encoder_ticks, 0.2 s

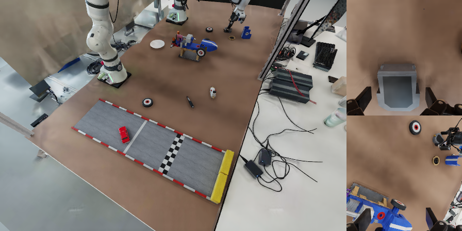R joints 25 17 46 -102 -38 132 -39, 319 117 351, 39 27 -88, 68 56 48, 88. L joints 0 34 3 -113 -2 130 0, 529 560 15, -28 -2 -96, 9 -100 0, 87. Camera 846 -1128 869, -28 48 -83, 87 49 -2
2333,2237,2576,887,1611,3555,1605,88,2045,2432,2082,759,2029,3532,2044,87

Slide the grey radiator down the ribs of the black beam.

2333,2237,2576,887,1611,3555,1605,88,2045,2421,2082,740,2027,3549,2042,88
